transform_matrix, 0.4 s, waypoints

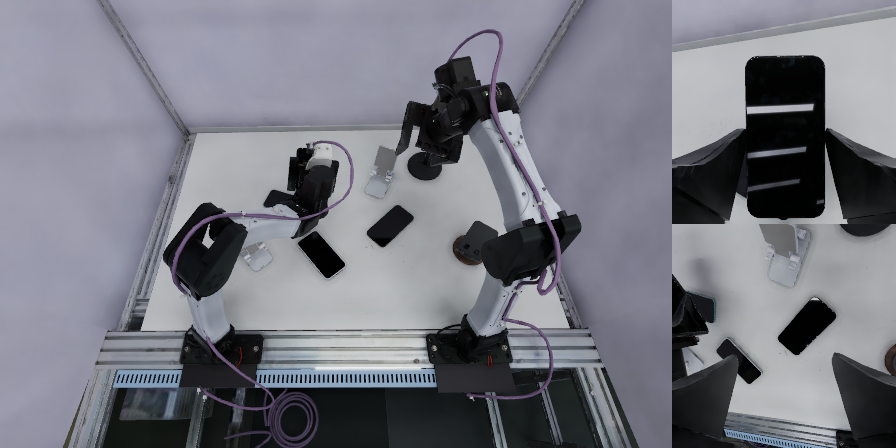R 401 -177 267, 51 19 -84, -11 -95 -29, 90. L 454 96 138, 96 14 -22, 9 -97 -24, 70. Camera -127 5 847, 50 2 -87, 0 -100 -2
right matrix: 0.854 -0.113 0.508 0.401 -0.240 -0.952 0.192 -0.177 0.462 -0.286 -0.840 0.267; gripper: 0.090
left matrix: 0.248 0.089 0.965 0.454 -0.209 -0.967 0.143 0.096 0.946 -0.237 -0.221 0.138; gripper: 0.070

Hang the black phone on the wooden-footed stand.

right matrix: 0.832 -0.119 0.542 0.405 -0.256 -0.949 0.185 -0.175 0.492 -0.293 -0.820 0.270
left matrix: 0.046 0.032 0.998 0.438 -0.237 -0.971 0.042 0.032 0.971 -0.238 -0.037 0.174; gripper: 0.029
